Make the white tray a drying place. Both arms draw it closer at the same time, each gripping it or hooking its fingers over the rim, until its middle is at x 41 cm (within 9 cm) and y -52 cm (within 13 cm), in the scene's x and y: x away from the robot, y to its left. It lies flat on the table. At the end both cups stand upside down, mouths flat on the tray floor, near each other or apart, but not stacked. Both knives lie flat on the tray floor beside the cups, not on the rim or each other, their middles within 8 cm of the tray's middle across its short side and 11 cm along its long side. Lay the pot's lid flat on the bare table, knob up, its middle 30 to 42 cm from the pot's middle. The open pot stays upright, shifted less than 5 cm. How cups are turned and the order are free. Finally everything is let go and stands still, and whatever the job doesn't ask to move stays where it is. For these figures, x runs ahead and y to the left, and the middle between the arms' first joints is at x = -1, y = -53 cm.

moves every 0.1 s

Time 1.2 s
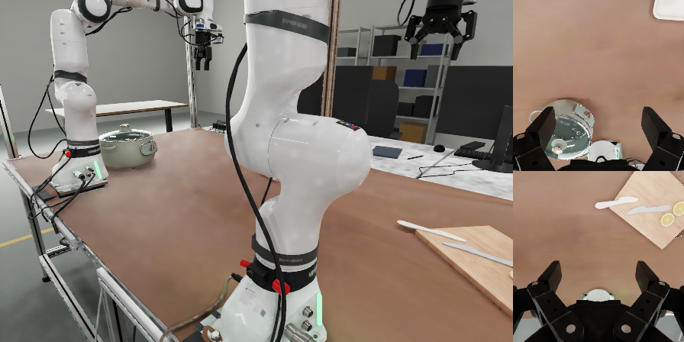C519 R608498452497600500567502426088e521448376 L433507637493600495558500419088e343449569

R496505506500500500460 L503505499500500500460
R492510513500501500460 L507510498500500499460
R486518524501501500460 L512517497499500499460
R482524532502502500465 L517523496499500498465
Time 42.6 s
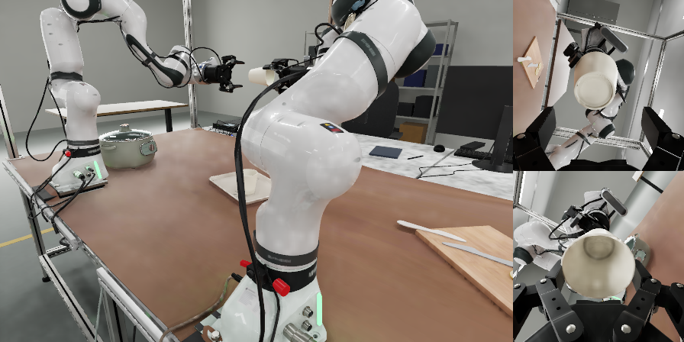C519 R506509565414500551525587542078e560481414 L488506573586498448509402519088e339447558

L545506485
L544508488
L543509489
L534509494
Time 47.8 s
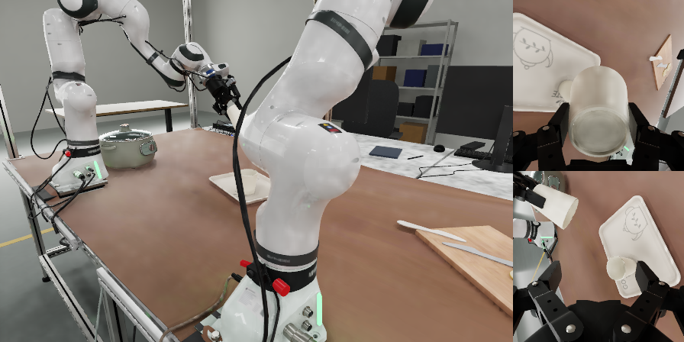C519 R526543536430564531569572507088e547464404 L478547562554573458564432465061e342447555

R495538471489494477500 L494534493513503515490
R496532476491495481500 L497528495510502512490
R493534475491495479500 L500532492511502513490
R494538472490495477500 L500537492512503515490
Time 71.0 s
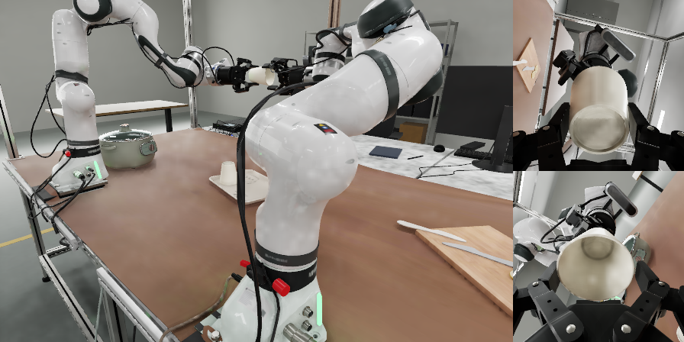C519 R505509565414501551525587542088e570492413 L501507567586498448509402519061e348450564

R504499502 L497502502
R516499494 L488506505501501502490
R527500485 L478509507502501503490
R536502476500499499500 L478515500505502507490
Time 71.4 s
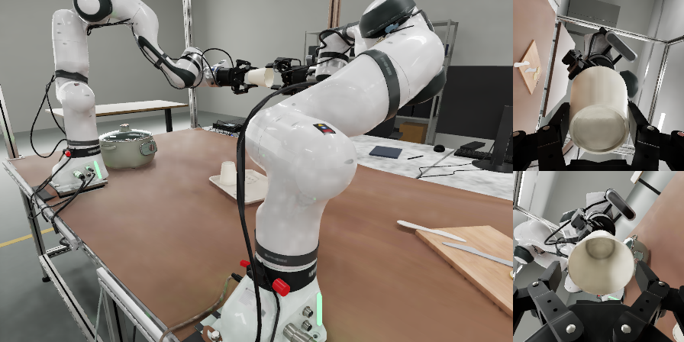C519 R510509564415500553526587542088e571491411 L500510569586500449510402519061e348450564

R539505467500497497500 L478519490509504510490
R537509462500496494500 L481521481512505512490
R522510469499496494500 L485513482510504510490
R517514468499495491500 L486514479510504511490
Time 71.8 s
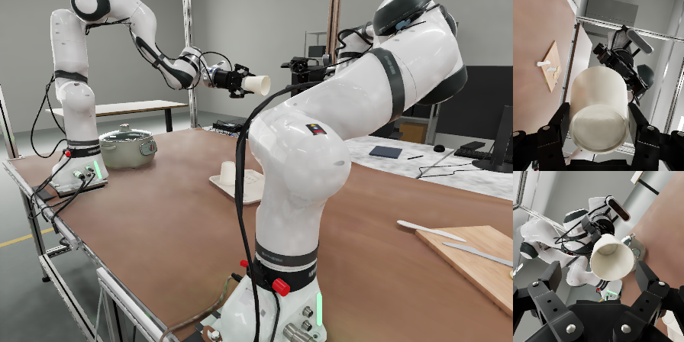C519 R523509557415500552526586543088e575490404 L497517567585511448519403511061e346449562

R515519466498493488500 L487517477511504512490
R519522462498492485500 L487522475512505514490
R516520468497494488500 L488516480510504511490
R519520467497494487500 L489516480510504511490
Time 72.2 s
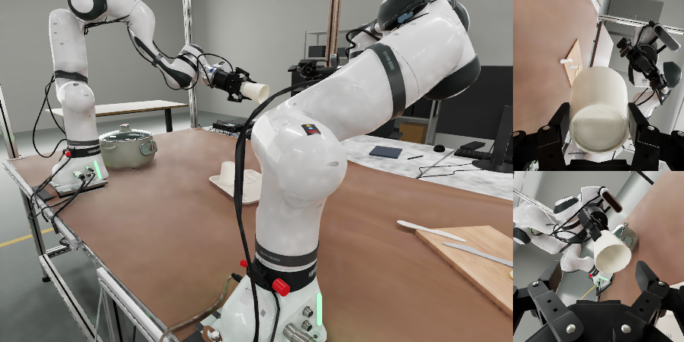C519 R530512549413508548532583545088e575487399 L496523562581525447530405502061e346449560

R520522465497494486500 L489518480511504511490
R524524461497493485500 L489521478512504513490
R518519468497494488500 L491514481510503510490
R520520467497494488500 L492514481510503510490
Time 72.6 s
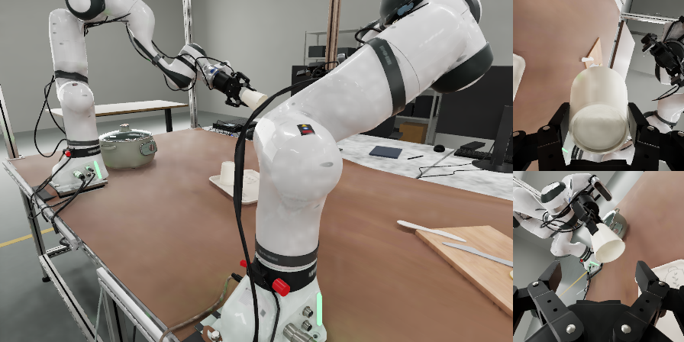C519 R538516541412518544539580545088e575484395 L494530557576538448540409493061e346449559

R520522466497493487500 L492516481511504511490
R524525463497492485500 L492519479513504513490
R519519470498494488500 L494513483510503510490
R522518470499494487500 L496514482510503510490
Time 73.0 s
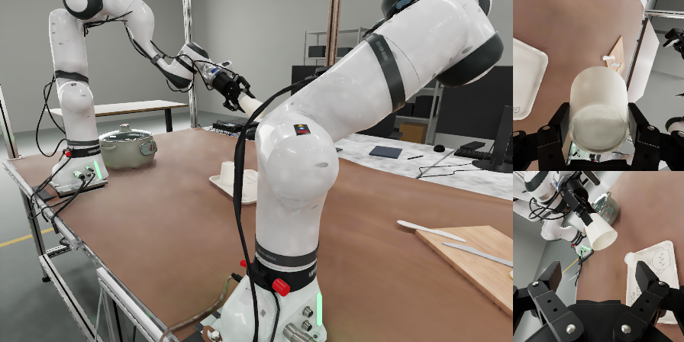C519 R544521533412528539544577545088e575482391 L493536552570551450550415483061e347449557

R524519468500493486500 L497517482511504510490
R528522464499492485500 L497522480512504512490
R522517471499493488500 L499518484509503509490
R524516471500493488500 L500521483509503510490
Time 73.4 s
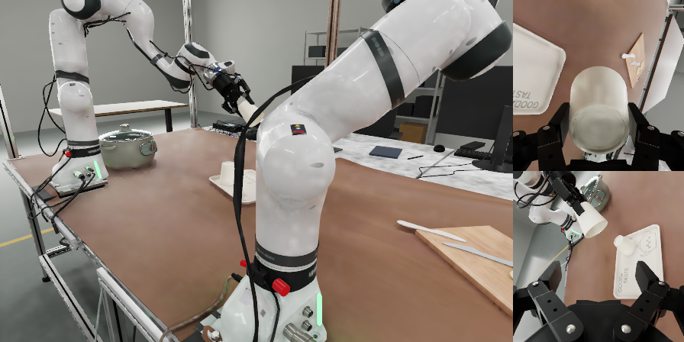C519 R552526525414537535550573547088e574480388 L491541547563562454558423474061e347449556

R525518469500492487500 L501525483510504511490
R528520465500492485500 L502528480512504513490
R523516471499493488500 L504521484509503509490
R524516470499493488500 L506520482509503508490
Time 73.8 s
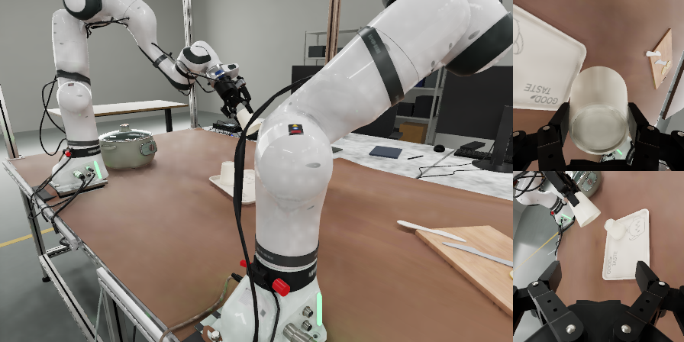C519 R559530518417546531555568549088e573478386 L489548543554574459566433466061e350450556

R525519468499492486500 L507522482510503509490
R529522465499491485500 L507525479511504511490
R523517471499493488500 L508519483508503508490
R524516470499493488500 L509520483508503508490
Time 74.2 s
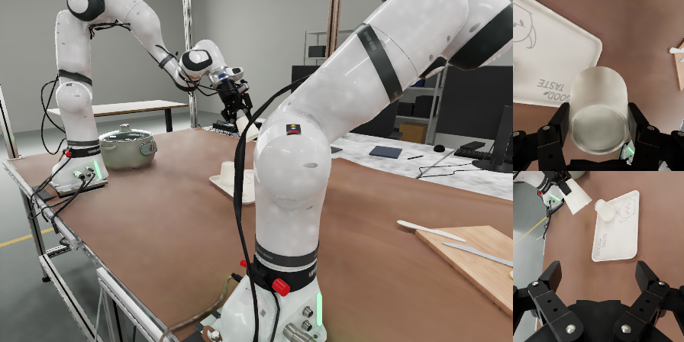C519 R567535510421555527560562551088e572476384 L489554537545582464571443458061e354451556

R526518468499492487500 L508523484510503509490
R529521463499491485500 L508526481511503512490
R523516470499492488500 L508519484508503509490
R524517469499492488500 L508520482508504510490
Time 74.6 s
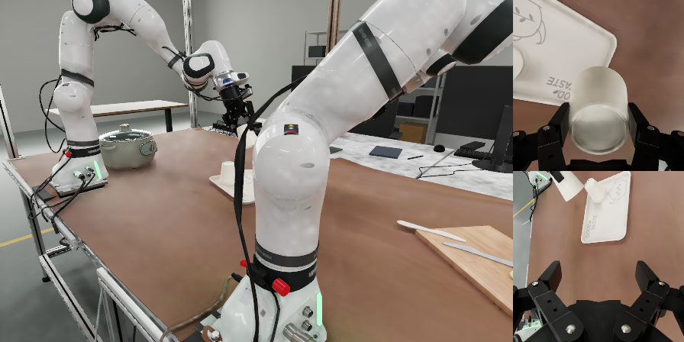C519 R574540503426563523564555554088e571474382 L489560532536589471575454452061e359453555

R525519467499492487500 L507523484510504511490
R528523463498491486500 L506526482511504513490
R521518468498492489500 L508520485509503510490
R521519467498492489500 L509521484509503510490
